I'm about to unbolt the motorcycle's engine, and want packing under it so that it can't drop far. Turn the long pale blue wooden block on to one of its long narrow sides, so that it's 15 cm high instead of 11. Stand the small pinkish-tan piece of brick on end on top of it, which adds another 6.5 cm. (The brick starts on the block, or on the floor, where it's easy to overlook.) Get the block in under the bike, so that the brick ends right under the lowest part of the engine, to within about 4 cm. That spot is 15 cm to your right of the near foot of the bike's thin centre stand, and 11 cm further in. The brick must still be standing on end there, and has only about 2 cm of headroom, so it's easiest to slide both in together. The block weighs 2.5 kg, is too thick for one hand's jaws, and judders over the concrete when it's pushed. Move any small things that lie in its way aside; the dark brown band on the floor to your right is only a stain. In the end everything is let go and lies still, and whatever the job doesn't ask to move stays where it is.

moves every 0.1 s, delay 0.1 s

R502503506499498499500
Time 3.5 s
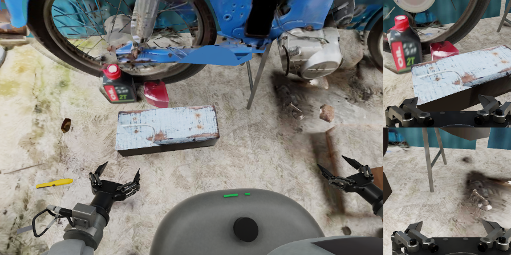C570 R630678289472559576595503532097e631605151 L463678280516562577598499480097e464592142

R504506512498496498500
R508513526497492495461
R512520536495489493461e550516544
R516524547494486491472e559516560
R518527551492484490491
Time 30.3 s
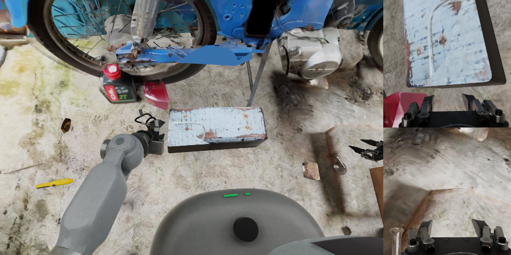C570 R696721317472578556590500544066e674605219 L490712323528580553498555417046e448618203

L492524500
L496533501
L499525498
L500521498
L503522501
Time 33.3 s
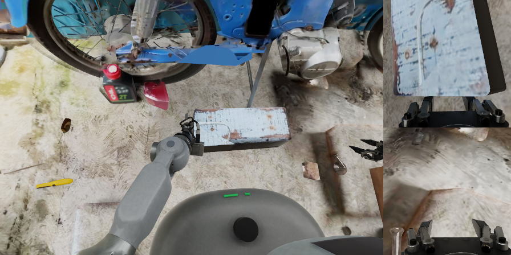C570 R696721317472578556590500544066e674605219 L519719324523582553498555416046e464628208

L541486501501502496500
L540487500501502497500
L541487500501503497500
L542486500501503497500
L541486500501503497500
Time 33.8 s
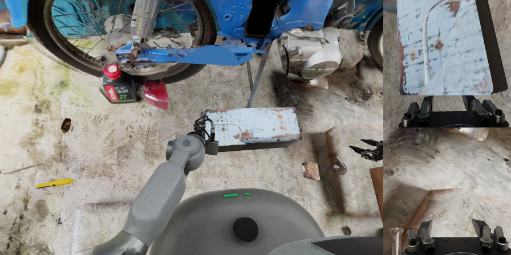C570 R696721317472578556590500544066e674605219 L531716325524581553498555416046e469630209

L540486500501502497500
L540486500501502497500
L539486500501503497500
L536487500501503497500
L529489500501502497500
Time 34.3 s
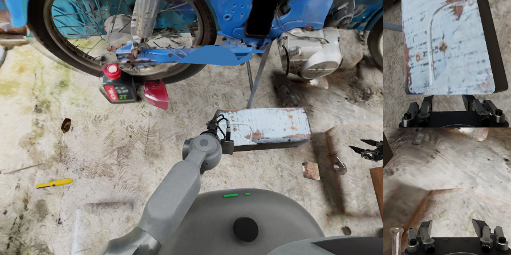C570 R696721317472578556590500544066e674605219 L542713325524581553498555417046e474632212

L525490499500502497500e503501507
L517493499500502497500e498499506
L509495499501503497500
L502497499501502498500
L498498500
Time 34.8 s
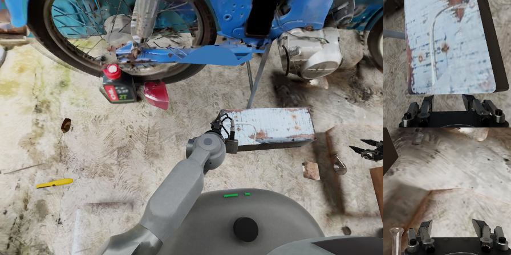C570 R696721317472578556590500544066e674605219 L545712325526581553498555417046e474631213

L496499500
L494500500
L493500500
L493500501
L494500501
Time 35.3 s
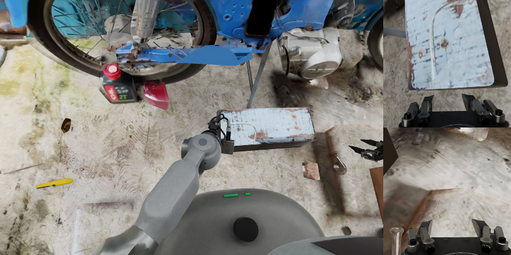C570 R696721317472578556590500544066e674605219 L542712325527580553498556417046e472631212

L494501500
L497501500
hold
hold
hold
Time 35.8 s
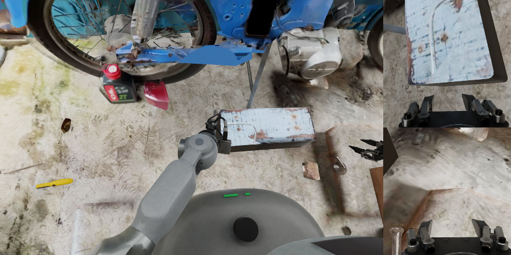C570 R696721317472578556590500544066e674605218 L540712325527580553498556417046e471630212

R501500498 L498507500
R501500496 L496515500
R501500493 L496527499
R501499492 L497534498
R503498493 L500533497
R503497495 L503529497
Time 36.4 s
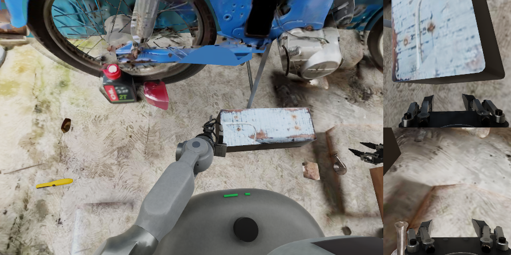C570 R696722314472578556590501544066e674605216 L539722325528580554498556417046e474631213

R503497499 L508516498
R502498500 L510508498e502500508
R502498501 L512499501e500499508
R502498501 L512495501
R502498501 L511493500
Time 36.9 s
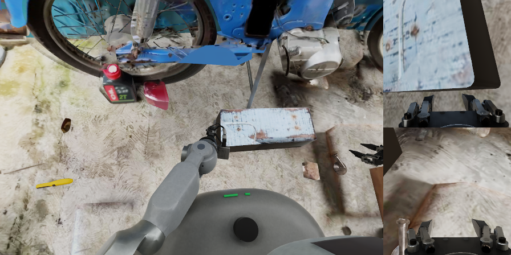C570 R696722312472578556590500544066e675604215 L543728325527580553498556417046e476632215

R502498501 L513491500
R503498501 L513490501
R503498501 L516489501e499499507
R502498501 L519489502e499499508
R502498501 L522489502501502498500
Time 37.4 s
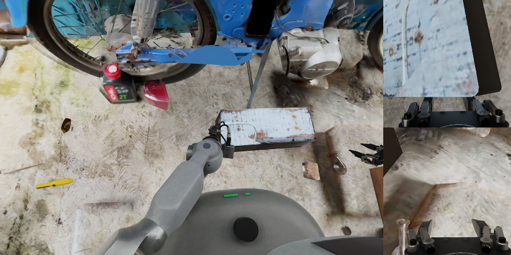C570 R695722313472578556590500544066e675604215 L545726325524581553499555416046e477632217

R503498501 L526488502501502497500
R503498501 L530488502501502497500
R503498501 L534487502501503496500
R503498501 L535487501501503496500
R503498501 L535487501500503496500
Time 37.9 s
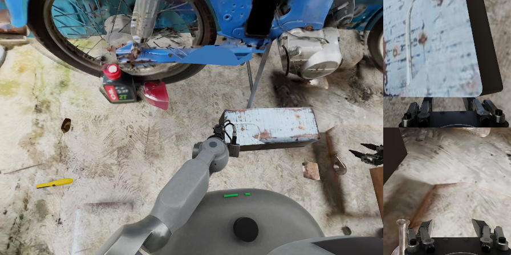C570 R696722313472578556590500544066e675604215 L549725325524581553499555416046e479632219

R502499501 L536487500500503496500e508500511
L539486500500503496500e508500511
L539486499500504496500
L539486499500504495500
L538486499500503496500
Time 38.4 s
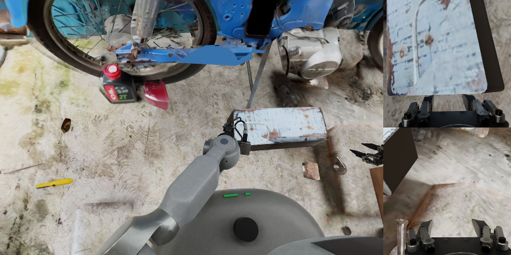C570 R696721313473578556590500544066e675604215 L559722326527582551498554416046e482632222

L539487498500503496500
L540486498500503496500
L539486498500503496500
L538486499500503496500
L537486499500503496500e510499513
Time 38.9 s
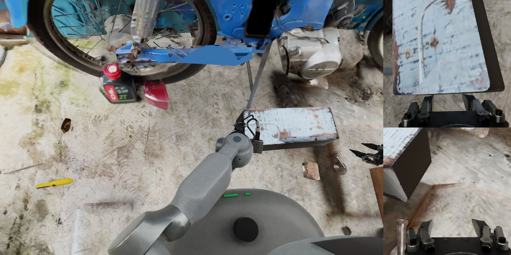C570 R696721313472578556590500544066e675604215 L569719326529581550499553415046e488633225

L537486499500504496500e509498513
L537486499500504496500
L537486498500503496500
L538485498500503496500
L538485498500503496500
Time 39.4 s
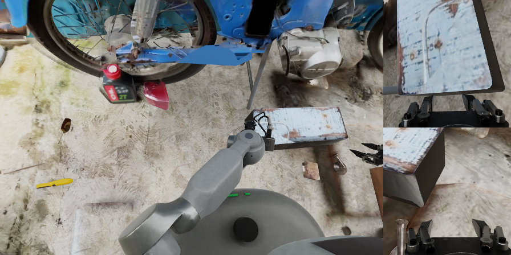C570 R696721313472578556590500544066e675604215 L581716327532581548499551414046e493632230

L538485498499503496500
L537485499499503496500e512497514
L537485498500503496500e511496514
L537484498501504496500
L535485498500503496500
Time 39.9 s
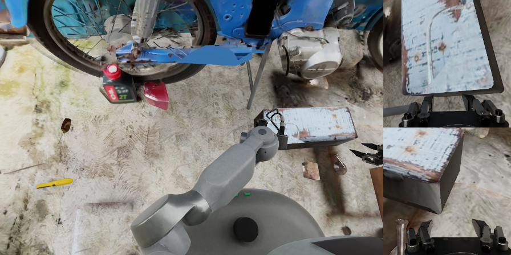C570 R696721313472578556590500544066e675604215 L590714327534582546499550413046e497631234

L533486498500503496500
L528488497500503497500
L524488497500503497500
L515492497500502497500
L508495497500502497500e494498505
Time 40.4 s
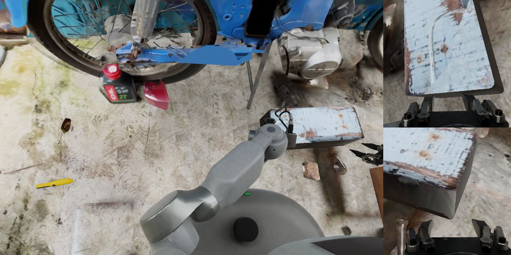C570 R696721313472578556590500544066e675604215 L596712328536582545499549413046e501631236

L503496498501502497500e490498505
L499497498
L496499499
L495500499
L493501499
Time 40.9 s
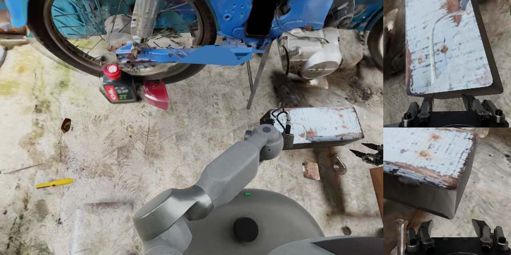C570 R696721313472578556590500544066e675604215 L595711327539580545498550413046e497631237

L494501500
L494501500
L494501500e492498505
L496501500e494498505
L498500501
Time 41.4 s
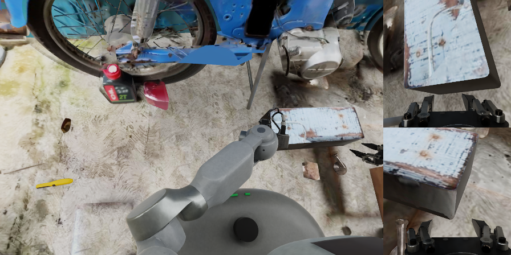C570 R696721313472578556590500544066e675604215 L592712327540580545499549413046e494631237

hold
hold
R497502502 L497502494496495497500
R494504503 L493505487493489493500
R488509506 L489511477488482488500
R484512508500499500500 L486515470484477485500
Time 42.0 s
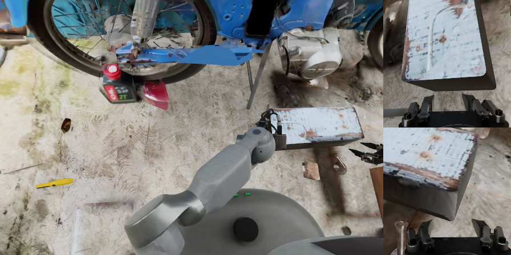C570 R695723314473578556590499544066e674605216 L590714322541580543516540410046e495632230

R485511508 L491514470484476485500
R490508505 L500512472484476484500
R495505502 L507511477486479485500e515503472
R498502501 L507513482487481488500e513501481
L512515493492488493500
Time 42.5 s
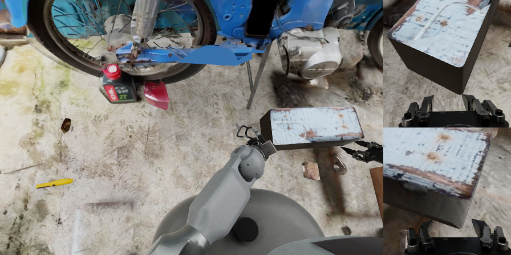C570 R690726317472578556589500545066e672607218 L590721309546579539559505419046e500635214

L520515500496495497500
L517512503498498499500
L511509504499499500500
L506506500
L501503500
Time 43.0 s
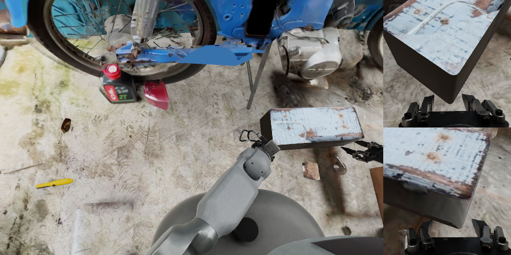C570 R690726317472578556589500545066e672607218 L597726309547580538564500423046e503635218

hold
hold
hold
R497498503 L505498505
R495496507 L510496510
R494492510 L507493512
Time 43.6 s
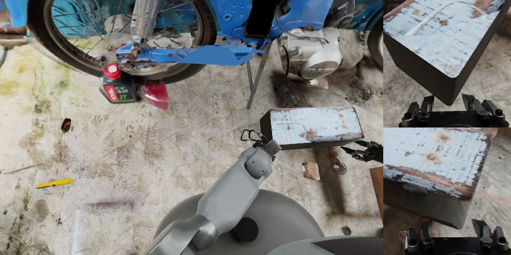C570 R689725318472578556589500545066e672607218 L599726310547579538564499423046e503634221

R497490509 L502492509
R499490512 L501491513e493497517
R500490516 L500490518e491495522
R500488521 L500488522
R499488522 L500488523
